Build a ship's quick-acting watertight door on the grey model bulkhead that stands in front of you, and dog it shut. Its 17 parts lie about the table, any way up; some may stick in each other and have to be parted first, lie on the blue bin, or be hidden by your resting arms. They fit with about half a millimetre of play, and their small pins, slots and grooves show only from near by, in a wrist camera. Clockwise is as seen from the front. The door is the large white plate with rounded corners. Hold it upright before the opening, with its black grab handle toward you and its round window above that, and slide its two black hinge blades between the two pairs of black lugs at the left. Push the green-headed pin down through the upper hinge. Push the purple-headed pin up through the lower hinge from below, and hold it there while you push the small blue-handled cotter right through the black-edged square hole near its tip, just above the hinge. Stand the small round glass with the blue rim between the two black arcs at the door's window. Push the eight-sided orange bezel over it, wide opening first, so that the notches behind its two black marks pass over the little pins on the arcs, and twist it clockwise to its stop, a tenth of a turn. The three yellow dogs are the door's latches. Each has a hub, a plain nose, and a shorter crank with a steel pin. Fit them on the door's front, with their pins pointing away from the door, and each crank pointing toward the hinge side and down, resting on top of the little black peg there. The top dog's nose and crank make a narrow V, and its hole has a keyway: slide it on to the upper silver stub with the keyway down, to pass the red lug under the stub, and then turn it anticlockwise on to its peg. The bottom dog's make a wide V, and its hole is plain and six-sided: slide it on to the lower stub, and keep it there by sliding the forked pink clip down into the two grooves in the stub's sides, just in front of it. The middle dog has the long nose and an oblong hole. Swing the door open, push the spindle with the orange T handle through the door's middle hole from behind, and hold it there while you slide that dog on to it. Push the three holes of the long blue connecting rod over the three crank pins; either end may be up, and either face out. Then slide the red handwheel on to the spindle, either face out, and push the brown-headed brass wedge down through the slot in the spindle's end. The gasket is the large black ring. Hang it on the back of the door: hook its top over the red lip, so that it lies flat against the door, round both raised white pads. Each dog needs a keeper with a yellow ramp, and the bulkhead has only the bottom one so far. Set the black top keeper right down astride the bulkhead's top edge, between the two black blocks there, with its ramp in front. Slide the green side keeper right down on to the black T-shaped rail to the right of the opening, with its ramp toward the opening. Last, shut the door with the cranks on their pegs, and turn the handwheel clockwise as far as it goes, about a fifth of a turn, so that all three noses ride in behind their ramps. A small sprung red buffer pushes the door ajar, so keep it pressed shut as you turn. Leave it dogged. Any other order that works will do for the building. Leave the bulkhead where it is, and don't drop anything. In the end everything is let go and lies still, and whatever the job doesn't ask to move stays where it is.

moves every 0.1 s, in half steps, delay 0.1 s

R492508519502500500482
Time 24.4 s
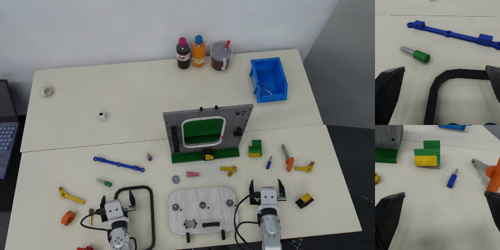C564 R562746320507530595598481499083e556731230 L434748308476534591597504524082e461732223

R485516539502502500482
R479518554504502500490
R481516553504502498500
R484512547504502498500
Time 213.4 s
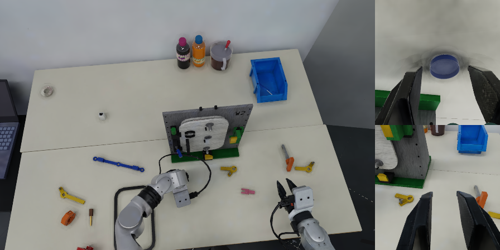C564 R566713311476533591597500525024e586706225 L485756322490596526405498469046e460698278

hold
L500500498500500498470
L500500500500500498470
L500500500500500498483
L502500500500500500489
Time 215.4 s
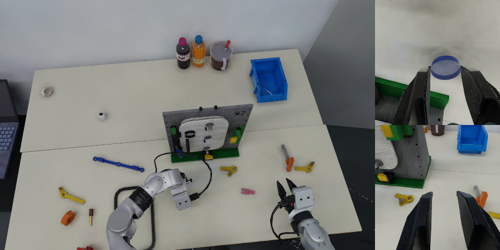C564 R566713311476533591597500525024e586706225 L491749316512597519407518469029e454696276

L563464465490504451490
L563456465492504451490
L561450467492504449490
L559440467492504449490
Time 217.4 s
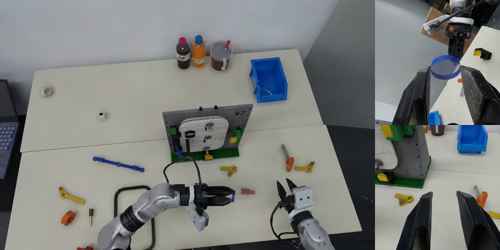C564 R566713311476533591597500525024e586706225 L528689293600506503496589454029e447706268

L501408486480496456490
L497412492478496456490
L494414495476496458490
L494444495484496473490
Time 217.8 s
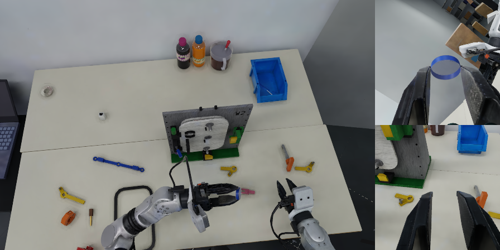C564 R566713311476533591597500525024e586706225 L529673292598480507521581445029e449708269

L496476498491498487490
L498494496
L498496498
L498498498
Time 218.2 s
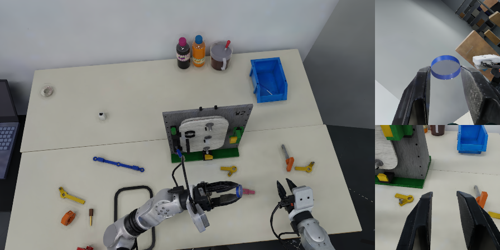C564 R566713311476533591597500525024e586706225 L528668292596472510528576442029e450708269

L498498496
hold
hold
hold
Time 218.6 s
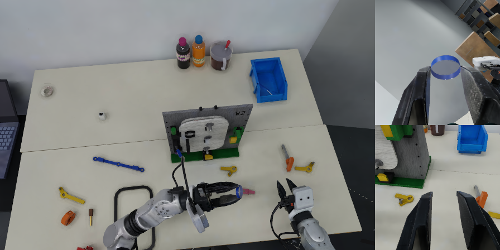C564 R566713311476533591597500525024e586706225 L528668291595472509528576441029e450708269

hold
L498476504491496487490
L495452506482494474490
L491440509475490466490
L491440513473490465490
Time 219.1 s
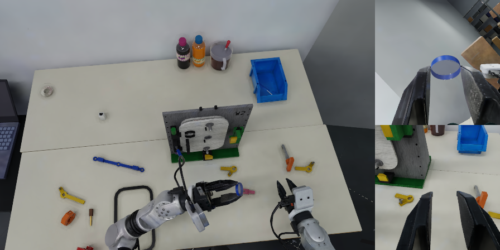C564 R566713311476533591597500525024e586706225 L527662292591461516540565436029e452709270

L490448519473488469490
L492454523470486471490
L492466527468482475490
L493474530468482477490
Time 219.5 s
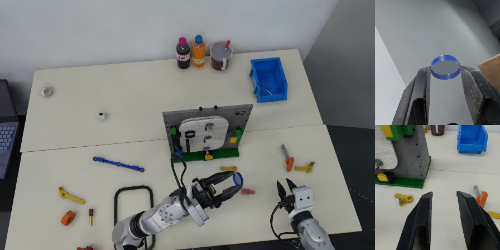C564 R566713311476533591597500525024e586706225 L526654296581450529554547430029e456709271

L495486534468478481490
L497494536467476483490
L496506540467474487490
L498514542467472491490
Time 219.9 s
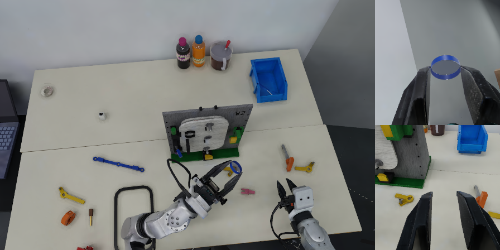C564 R566713311476533591597500525024e586706225 L524651303567448553570522432029e463709274

L498524542466470495490
L500530540468468499490
L498538542470466501490
L496540544472464504490
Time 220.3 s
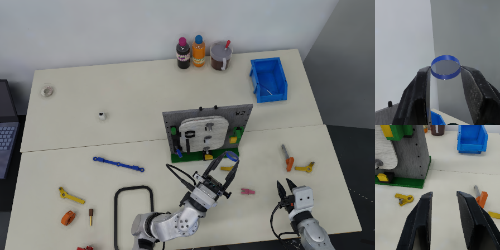C564 R566713311476533591597500525024e586706225 L523654309555457571581508442029e469708275

L492546549473462506490
L490546549473462508490
L483550551473462508490
L479550552473464506490
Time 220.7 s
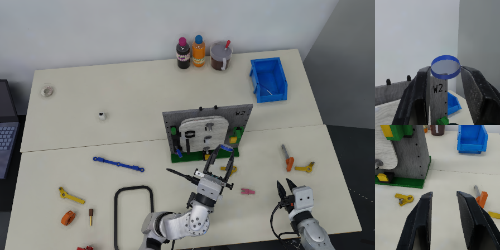C564 R566713311476533591597500525024e586706225 L521663318535474590593500463029e476708275

L469554553476466504490
L463556553476468504490
L468542541482476502490
L469544535482478502490e513512491
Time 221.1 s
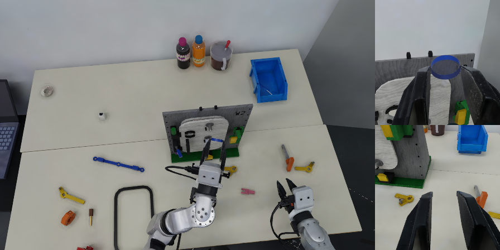C564 R566713311476533591597500525024e586706225 L516671326521488597598497479029e479709275

L467552535480478502490e513514489
L467552533480478504490
L465554531479480506490
L465560529479480506490
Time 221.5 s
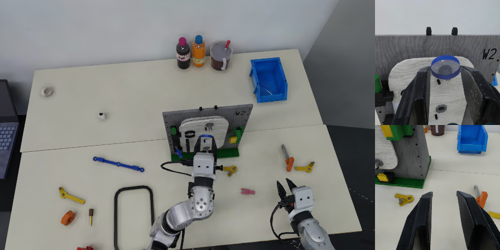C564 R566713311476533591597500525024e586706225 L509680332508501600600495492029e480711273

L466560525480482504490
L470552519482484504490
L477542512486488505490
L483536509490492505490
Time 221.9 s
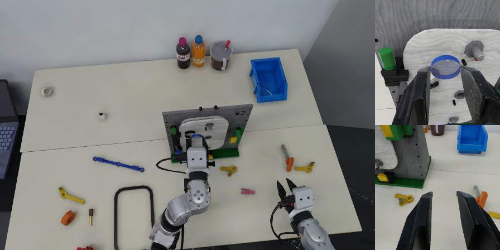C564 R566713311476533591597500525024e586706225 L503691337498515599600496503029e480713272

L494520503493496505490
L498514502496496504490
L496512502496496504490
L498512502
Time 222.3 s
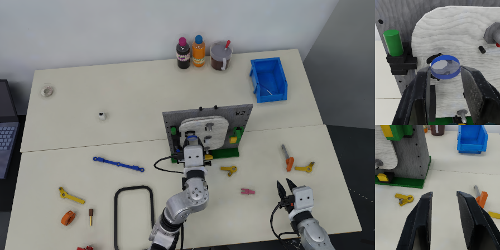C564 R566713311476533591597500525024e586706225 L500696338494521598600497507029e479714271

L498510502498498504490
L500510502498498504490
L500510502497498506490
L500510502497498506490
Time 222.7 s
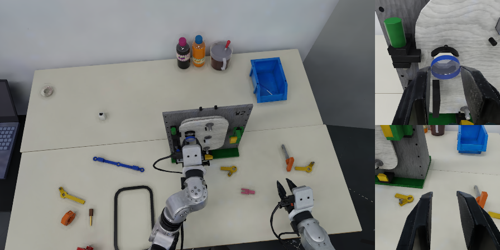C564 R566713311476533591597500525024e586706225 L499699338492525596600497509029e479714271

L502506500
L502500500
L504496498
L506494499
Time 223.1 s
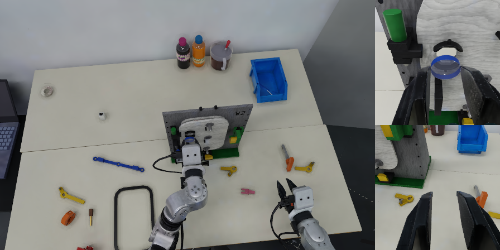C564 R566713311476533591597500525024e586706225 L498701339491527596599498510029e479715271

L506494499
L506494499
L506494499
L504496498
L504496500
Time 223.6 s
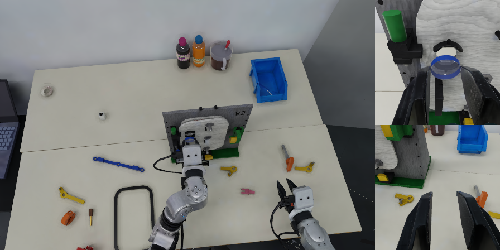C564 R566713311476533591597500525024e586706225 L498701339490526596599500510029e479715271

L502496500
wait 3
L502500498
L502500498502498500490
L502500504
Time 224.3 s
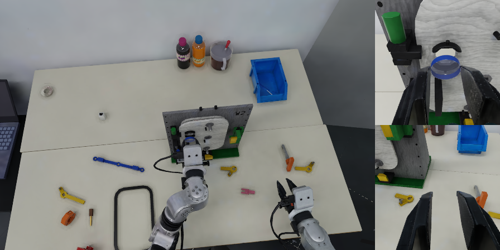C564 R566713311476533591597500525024e586706225 L499700338490525596600500510029e479714271

L499500510
L499504512
L499504508
L498504504
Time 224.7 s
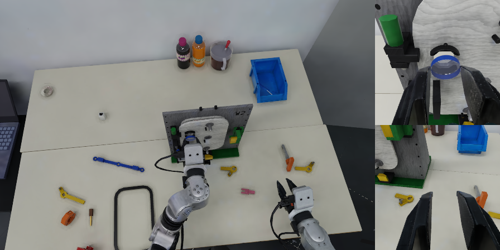C564 R566713311476533591597500525024e586706225 L499700340490525596599500511029e479714271

L498502502
hold
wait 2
L498502504
L495500506
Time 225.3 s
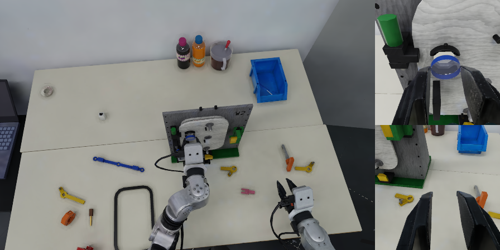C564 R566713311476533591597500525024e586706225 L499700340490525596599500511029e479714271

L495500510
L497498510498498500490
L497500508
L498500504
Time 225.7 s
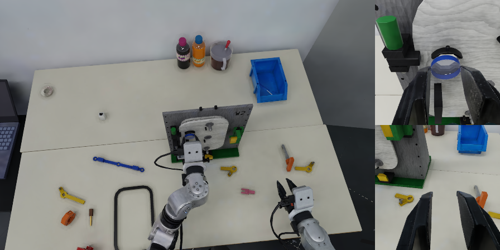C564 R566713311476533591597500525024e586706225 L498700341489525596599500512029e479713272

hold
hold
L499500508
L499500512
L499500512
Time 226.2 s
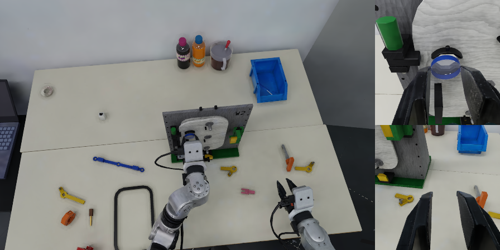C564 R566713311476533591597500525024e586706225 L498700341488526596599501512029e479713272

L501500508
hold
hold
hold
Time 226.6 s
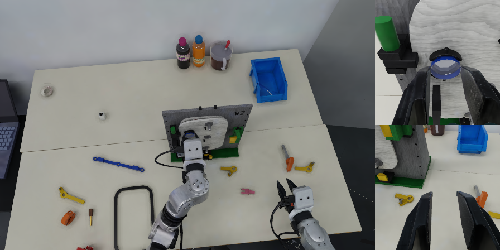C564 R566713311476533591597500525024e586706225 L498701343489526596599500512029e479712272

L500498502
L497500506502502498490
L500500504
hold
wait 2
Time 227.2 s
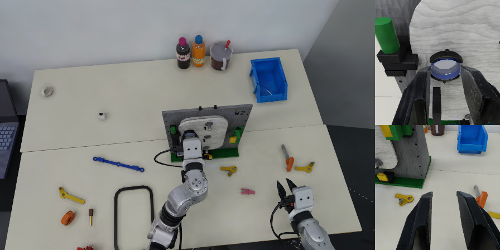C564 R566713311476533591597500525024e586706225 L498701343490525596599500511029e478712273

L500500500500500500514
L500500500500500500508
hold
hold
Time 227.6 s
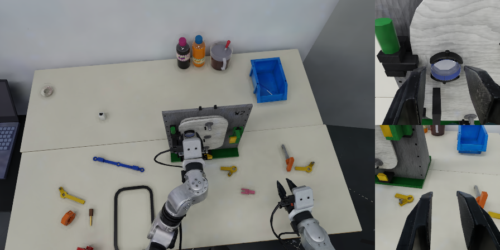C564 R566713311476533591597500525024e586706225 L498700343490525596599499511037e478712273

L501500494
L501498488
L502496478
L504498474
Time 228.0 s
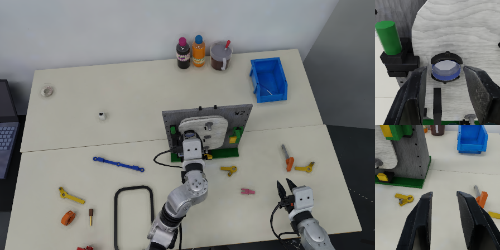C564 R566713311476533591597500525024e586706225 L498700343489524596599500511037e478713272

L504498474
L504502482
L503502486
L503502486
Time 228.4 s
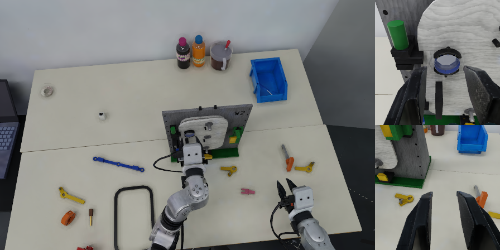C564 R566713311476533591597500525024e586706225 L498699339488524596599500512037e480714271

L506502482
L504502482
L506502482
L503504488
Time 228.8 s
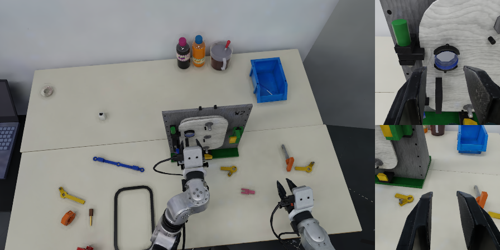C564 R566713311476533591597500525024e586706225 L498698336488524596599500512037e480714271

L505506492
L502506496
L504506498
L504506498
